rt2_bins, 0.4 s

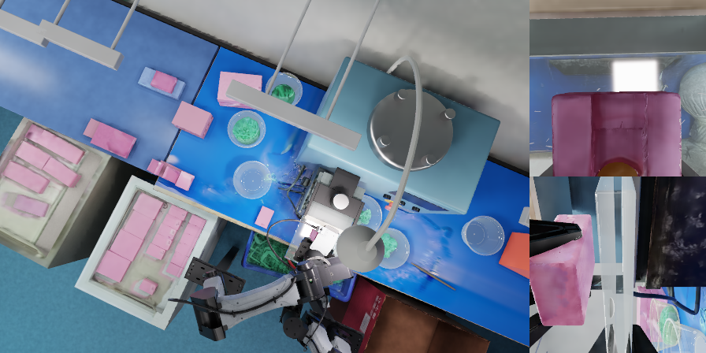R 198 -19 152, 99 12 -1, 0 -2 -100, 8. L 268 -16 189, 39 -3 -92, -2 -100 2, 45. Camera 307 173 1174, 9 4 -100, 40 -92 0

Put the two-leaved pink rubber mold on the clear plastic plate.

0 128 128 128 128 128 128 255 129 128 121 128 129 129 166
